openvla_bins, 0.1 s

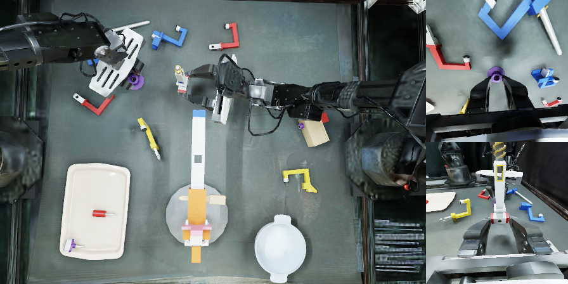R -63 -132 642, -96 -17 23, 19 -98 6, 39. L -196 -155 683, -2 4 100, 51 -86 5, 24. Camera 699, 5 -7 -100

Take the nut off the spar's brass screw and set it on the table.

128 128 128 128 128 128 0 129 128 127 129 129 128 187
